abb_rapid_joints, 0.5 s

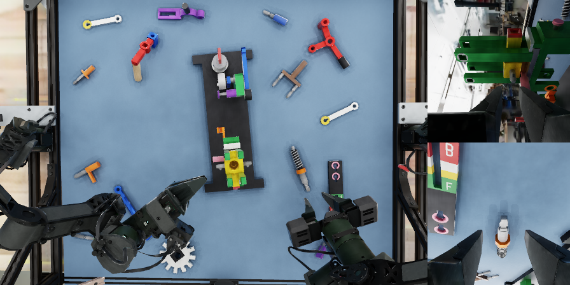R joints 45 109 67 -63 24 -61, -145 -216 53, 44 15 -88, -33 94 -1, 39. L joints -34 118 44 74 -71 91, -85 48 150, 59 -81 1, 0 0 -100, 16. Camera 4 2 697, -2 3 -100, 0 -100 -3
T_ROB_R: MoveAbsJ [45.1,108.7,67.2,-62.8,23.8,-60.6], vmax, fine, tool0;
T_ROB_R: g_MoveTo 38.6;
T_ROB_L: MoveAbsJ [-34.5,117.8,43.6,73.9,-70.8,90.7], vmax, fine, tool0;
T_ROB_L: g_MoveTo 16.2;

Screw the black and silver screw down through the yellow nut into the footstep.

T_ROB_R: MoveAbsJ [43.8,109.6,64.7,-58.7,24.2,-62.0], vmax, fine, tool0;
T_ROB_R: g_MoveTo 24.7;
T_ROB_L: g_MoveTo 15.0;
